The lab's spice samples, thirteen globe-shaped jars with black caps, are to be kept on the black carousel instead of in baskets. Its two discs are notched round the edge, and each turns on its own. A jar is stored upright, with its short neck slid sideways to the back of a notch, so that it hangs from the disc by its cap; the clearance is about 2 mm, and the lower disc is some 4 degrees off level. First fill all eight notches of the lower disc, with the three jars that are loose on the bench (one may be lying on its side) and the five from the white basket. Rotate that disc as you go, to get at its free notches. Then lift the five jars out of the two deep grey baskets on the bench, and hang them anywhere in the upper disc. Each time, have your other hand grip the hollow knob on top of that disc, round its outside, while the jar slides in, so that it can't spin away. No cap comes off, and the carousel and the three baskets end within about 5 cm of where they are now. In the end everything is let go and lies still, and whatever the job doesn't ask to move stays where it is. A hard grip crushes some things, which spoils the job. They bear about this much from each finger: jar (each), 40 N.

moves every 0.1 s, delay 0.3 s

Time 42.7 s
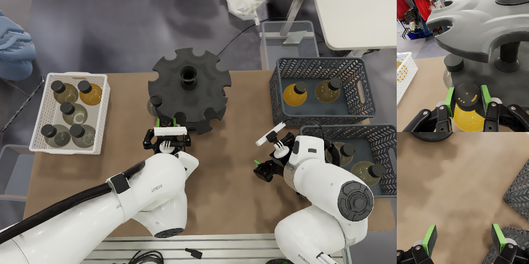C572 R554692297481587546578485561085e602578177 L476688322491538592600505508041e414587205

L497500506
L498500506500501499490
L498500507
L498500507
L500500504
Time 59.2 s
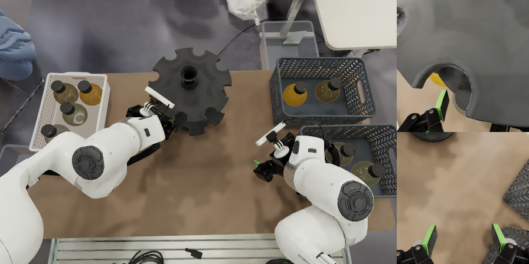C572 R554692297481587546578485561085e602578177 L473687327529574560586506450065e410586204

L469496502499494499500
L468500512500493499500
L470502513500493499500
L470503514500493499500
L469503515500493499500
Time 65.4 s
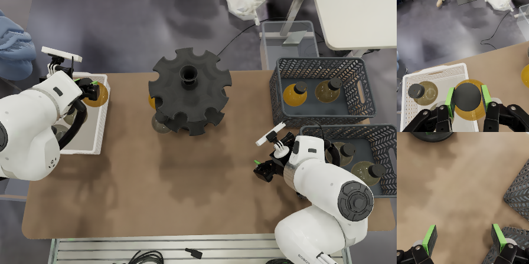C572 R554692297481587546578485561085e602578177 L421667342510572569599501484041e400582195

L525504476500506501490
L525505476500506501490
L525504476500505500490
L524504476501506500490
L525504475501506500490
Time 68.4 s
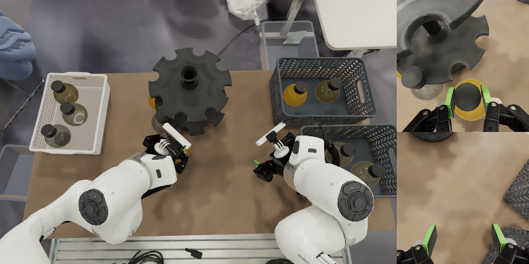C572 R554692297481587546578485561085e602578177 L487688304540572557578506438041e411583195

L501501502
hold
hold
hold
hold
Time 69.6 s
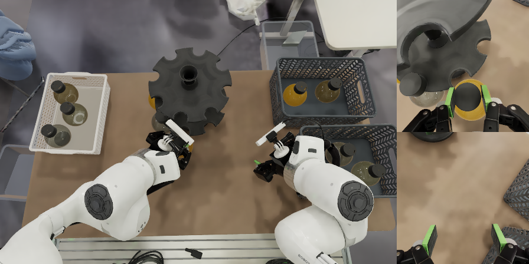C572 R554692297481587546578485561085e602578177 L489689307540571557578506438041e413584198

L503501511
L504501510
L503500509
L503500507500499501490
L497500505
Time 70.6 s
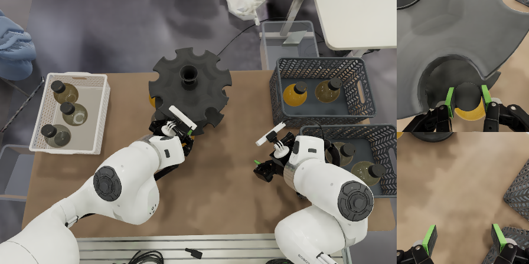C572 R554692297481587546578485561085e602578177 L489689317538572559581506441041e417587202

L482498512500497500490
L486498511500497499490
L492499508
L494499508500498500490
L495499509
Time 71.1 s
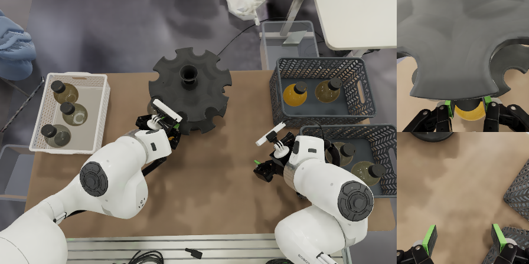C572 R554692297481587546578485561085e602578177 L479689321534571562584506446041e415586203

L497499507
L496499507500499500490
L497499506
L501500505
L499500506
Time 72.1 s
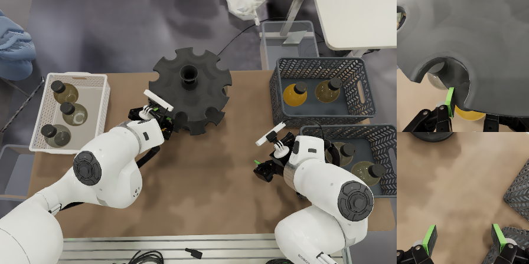C572 R554692297481587546578485561085e602578177 L474688328532571563586506450041e414587205

hold
hold
hold
hold
hold
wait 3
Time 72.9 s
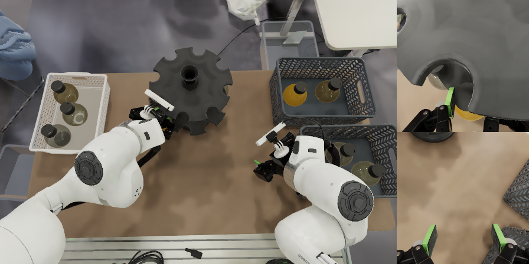C572 R554692297481587546578485561085e602578177 L474688328531571563586506450041e415587205

L500500500500500500523
L499500500500500500523
L499500500500500500523
L498502498499500500515
L494496492499499500506
L489490485
L481485479
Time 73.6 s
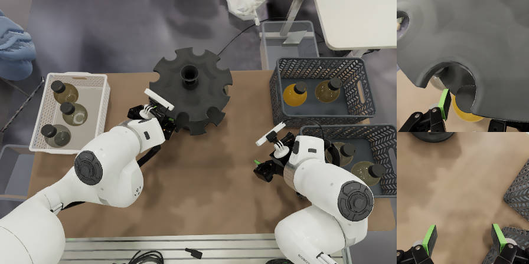C572 R554692297481587546578485561085e602578177 L474688328532571563586506450061e414587204

L476485479500498500500
L469490488500496500500
L468495494500494500500
L466500503500493500500
L467501506500493500500
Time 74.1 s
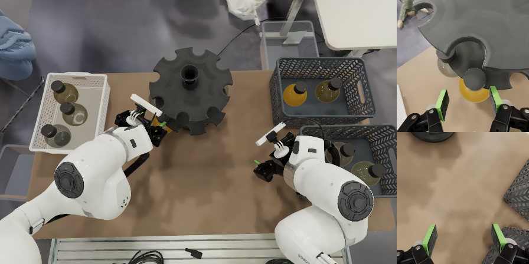C572 R554692297481587546578485561085e602578177 L466682321531570564588505452065e409583196

L468501506500493500500
L468501506500493499500
L467502505500493499500
L467502506500493499500
L467501506500494499500
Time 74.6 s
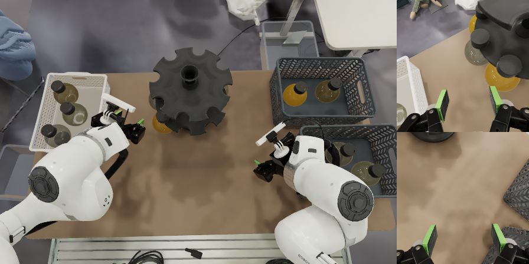C572 R554692297481587546578485561085e602578177 L449682323523570568593504463065e405582193

L468501506500494499500
L468501506501493499500
L468502506501493499500
L468503506501493499500
L467503508500494499500
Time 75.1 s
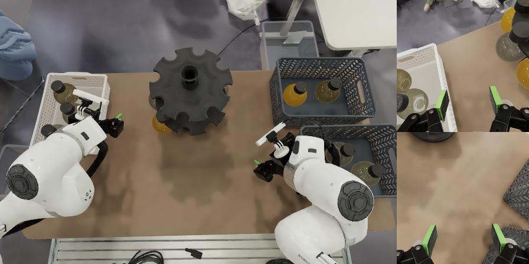C572 R554692297481587546578485561085e602578177 L431682327515570570597503476065e402582193

L468502507500494499500
L469502507500493499500
L468502507501493499500
L470502508501494499500
L480502505500496499500
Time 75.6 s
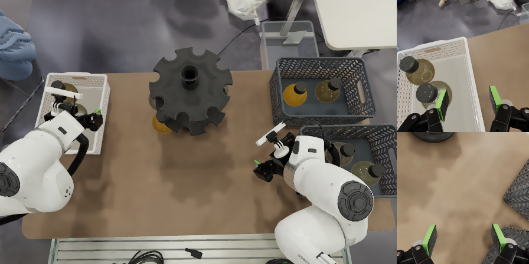C572 R554692297481587546578485561085e602578177 L414683330508569572599502488065e399582195

L485501503500497499500
L487501503500497499500
L482502504500496500500
L485501504500497500500
L495501502
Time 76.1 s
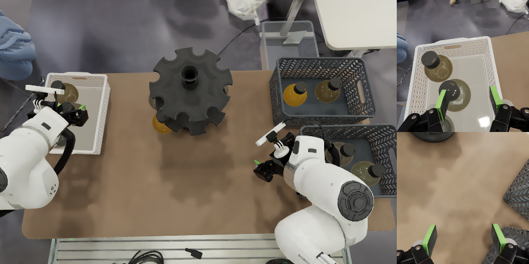C572 R554692297481587546578485561085e602578177 L402684332502568573600500497065e398583197

L494501502
L492501502500498500500
L491501502
L495502501500498500500
L494501502
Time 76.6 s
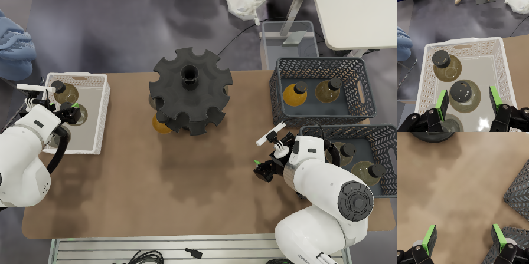C572 R554692297481587546578485561085e602578177 L396684334500568574600500500065e397583198

L492501502
L496500501
L498501500
hold
hold
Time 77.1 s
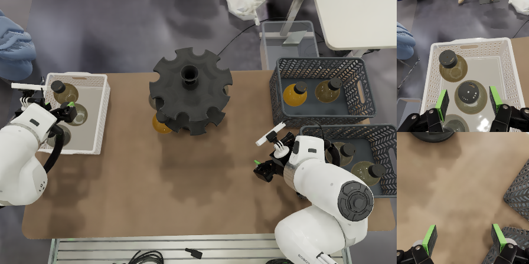C572 R554692297481587546578485561085e602578177 L393684334498568574600500502065e397583199

hold
L500510503
L499520505
L499522507
L500516507
L501509505
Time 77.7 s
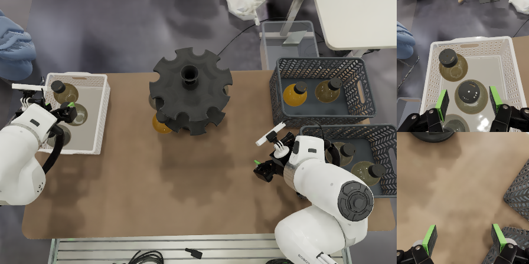C572 R554692297481587546578485561085e602578177 L393686335498568573600500503065e398584200

L499507504
L500504502500499500467
L501501501500499499467
L501500500500500500471
L498500500500500500480
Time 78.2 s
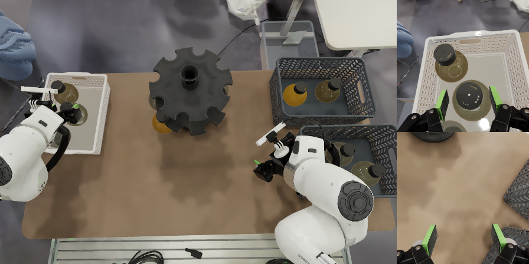C572 R554692297481587546578485561085e602578177 L392694337498568573600500503063e399587208

L499500500500500500489
L500500500500500500491
L500489500500500500491
L500477500500500500491
L504459497
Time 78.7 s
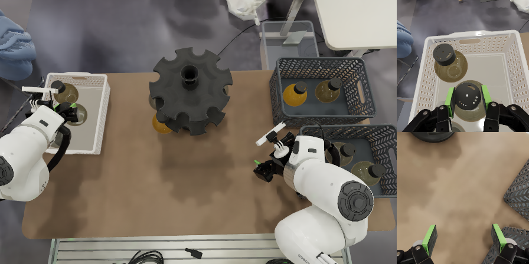C572 R554692297481587546578485561085e602578177 L392694337498568573600500503041e399586207

L507451494499501500490
L516462489499504499490
L510482490500502501490
L513488489500502502490
L524489487500503502490
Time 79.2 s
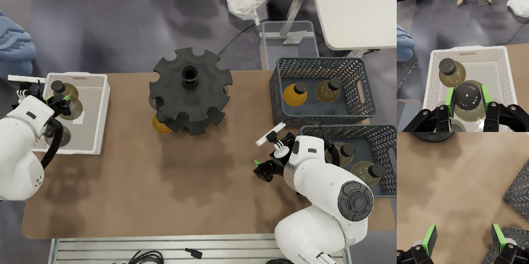C572 R554692297481587546578485561085e602578177 L395677336500568574600499501041e397583196

L531485482500505501490
L529495479499506501490
L529500481500507500490
L529501482500507500490
L530500481500507500490
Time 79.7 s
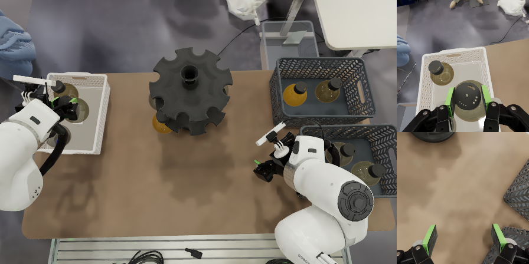C572 R554692297481587546578485561085e602578177 L407670330504568573600501494041e398580185

L530499481500506501490
L530499482500507501490
L530500481500507501490
L529500481500507500490
L529500481500507500490
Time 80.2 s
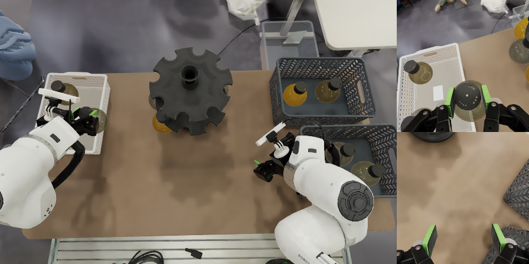C572 R554692297481587546578485561085e602578177 L423670321513568572598502481041e398580178

L530500481500507500490
L530501482500507501490
L530500483501508501490
L532503485500508500490
L531505487500508500490
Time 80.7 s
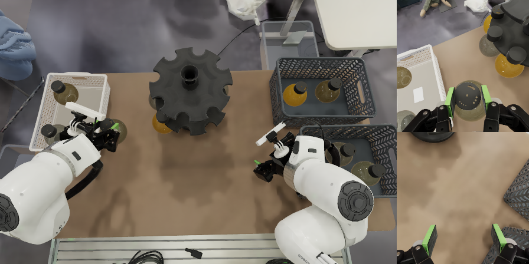C572 R554692297481587546578485561085e602578177 L439670312521568570595503468041e397580174

L532509490500507501490
L532510493501507500490
L533513496501506500490
L532514499501506500490
L532515500500506501490
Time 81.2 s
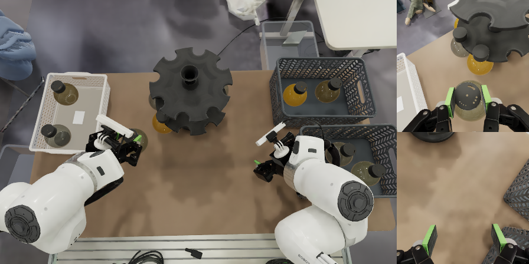C572 R554692297481587546578485561085e602578177 L456673305530568567589504455041e397580175

L532515501500506500490
L531515502500506500490
L529515502501505500490
L518509502
L515507500501502500490
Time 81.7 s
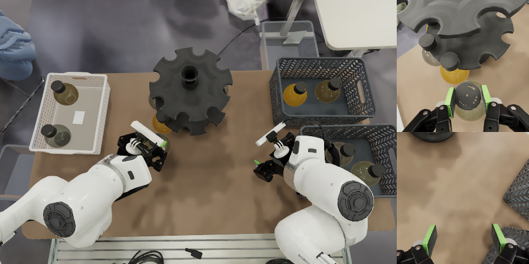C572 R554692297481587546578485561085e602578177 L473681304537568563584505445041e404581185

L514506500500503501490
L516508501
L513507502500502500490
L507503500
L505503501
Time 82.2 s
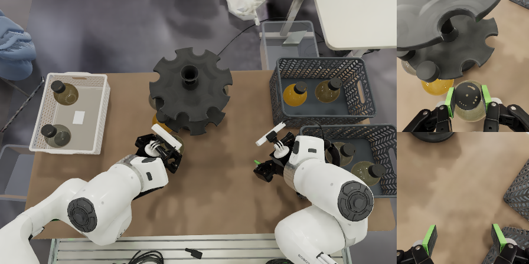C572 R554692297481587546578485561085e602578177 L483686305540568561580505441041e409582193

L505503501501501500490
L509504500
L507503501
L506502501500501500490
L507503500
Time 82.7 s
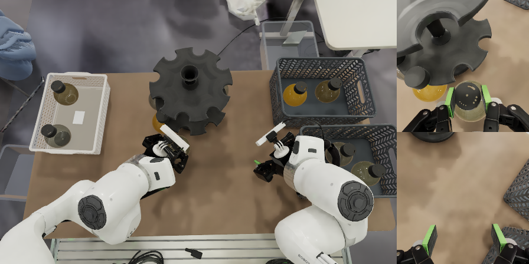C572 R554692297481587546578485561085e602578177 L487688305542568560579506439041e411584196

L503503501
L502501501
hold
hold
hold
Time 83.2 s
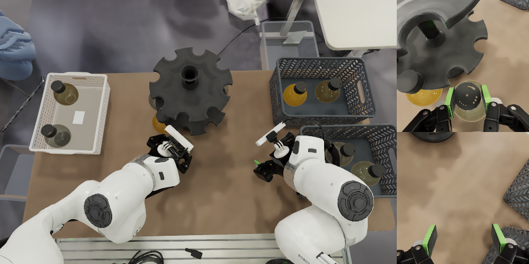C572 R554692297481587546578485561085e602578177 L490690305543568560578505438041e412584199

hold
hold
L501499504
L501500508
L503501513500499500490
L504502515
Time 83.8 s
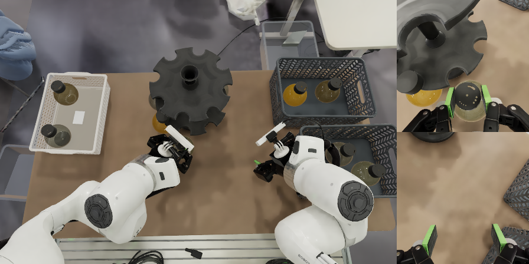C572 R554692297481587546578485561085e602578177 L490689305543568560578506438041e413585199

L505501514
L503500513500499500490
L502500512
L504501510
L503500508
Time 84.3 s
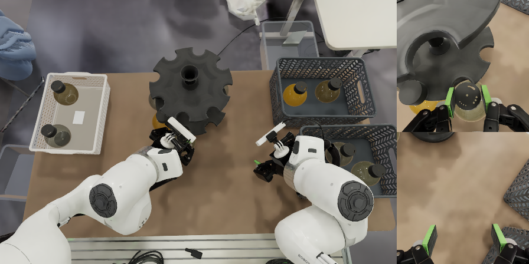C572 R554692297481587546578485561085e602578177 L491689311542568561579506439041e414586202

L501500508
L497500505500499500490
L494499505
L489499505500497500490
L486499504
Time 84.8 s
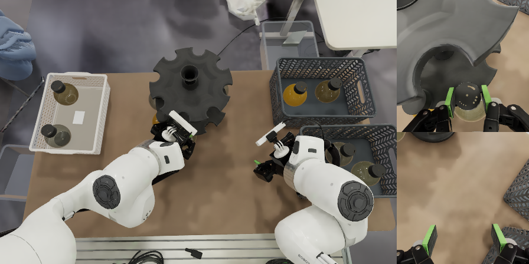C572 R554692297481587546578485561085e602578177 L491689315541568561580506440041e415587204

L484498505500497500490
L483498507500497500490
L483498509500497500490
L485499510500497500490
L485499512500497499490
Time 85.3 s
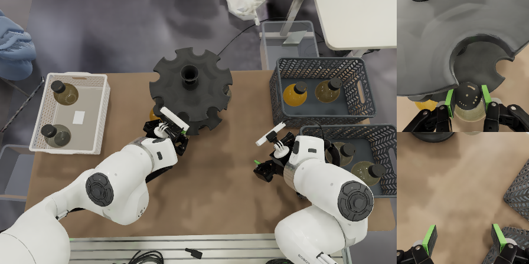C572 R554692297481587546578485561085e602578177 L485689318538568563582506443041e414587204

L489499511500497499490
L494499508
L497499507501499500490
L497499507
L496499509500498500490
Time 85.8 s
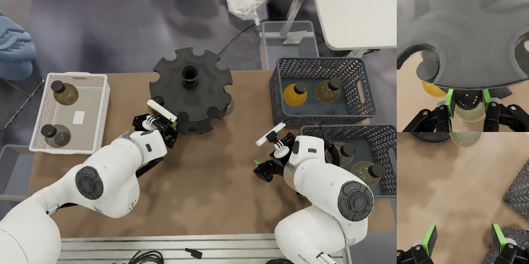C572 R554692297481587546578485561085e602578177 L477688323535567565585505448041e412587205

L496499507
L499499505
L498499506
L497499508501499500490
L500500505
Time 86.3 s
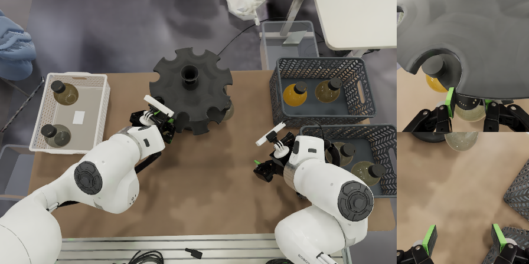C572 R554692297481587546578485561085e602578177 L475688326534568566586506450041e413587206

L502500501
hold
hold
hold
hold
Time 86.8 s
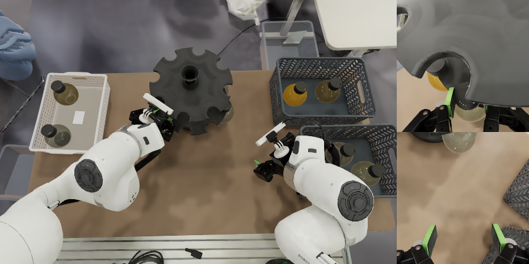C572 R554692297481587546578485561085e602578177 L474688327533567566587506451041e413588207

L501499501500500500523
L501499501500500499523
L501500500500500499523
L498503499499500500515
L493497491500499500506
L489489485
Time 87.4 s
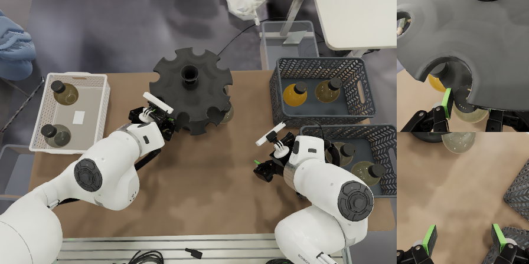C572 R554692297481587546578485561085e602578177 L475687328534567567587506451054e413587206

L480485478500499500500
L475486477499498500500
L470491482498497500500
L468495486499496500500
L464500493499494500500
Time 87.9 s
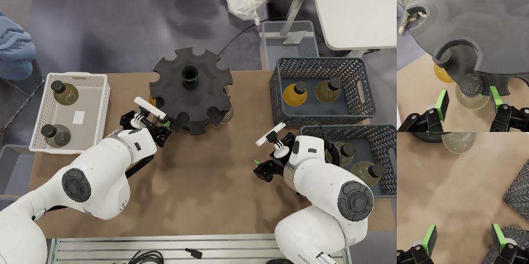C572 R554692297481587546578485561085e602578177 L469683322533566567588506452065e409584200

L464503495499494500500
L466503495499494500500
L464501496499493500500
L465501495499493500500
L465502495499494500500
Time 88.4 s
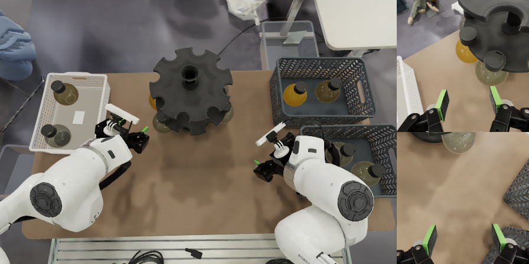C572 R554692297481587546578485561085e602578177 L452682317526568569592504460065e404581190

L464503495498494500500
L465502495498493499500
L466501495499493499500
L465502495499493500500
L464502495499493500500
